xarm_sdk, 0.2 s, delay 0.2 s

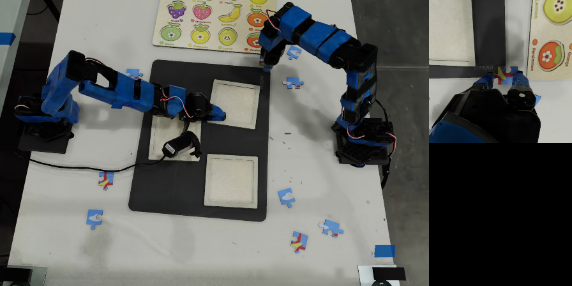R 168 -132 45, -1 -1 -100, 100 -4 -1, 36. L 36 -39 29, 9 -87 -48, -5 48 -88, 2. Camera -266 -31 681, 33 1 -94, 7 -100 2
right.set_servo_cartesian([168.2, -132.0, 45.0, -179.7, 0.3, 87.5])
right.set_gripper_position(264)
left.set_servo_cartesian([35.8, -38.7, 28.9, -118.9, 0.0, -174.3])
left.set_gripper_position(12)

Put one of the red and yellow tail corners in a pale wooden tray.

right.set_servo_cartesian([125.8, -105.6, 45.3, -179.8, 0.5, 86.2])
right.set_gripper_position(221)
left.set_servo_cartesian([34.3, -31.3, 14.8, -118.9, 0.0, -174.3])
left.set_gripper_position(10)
